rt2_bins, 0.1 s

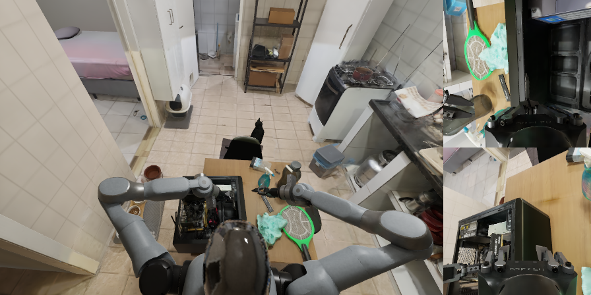R 469 -148 268, 38 60 -71, 7 -78 -63, 49. L 422 -16 231, 20 -54 -81, -7 82 -57, 4. Camera -89 33 1241, 67 3 -74, 6 -100 2

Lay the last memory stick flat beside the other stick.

0 127 129 128 129 128 128 129 128 127 128 127 128 128 255
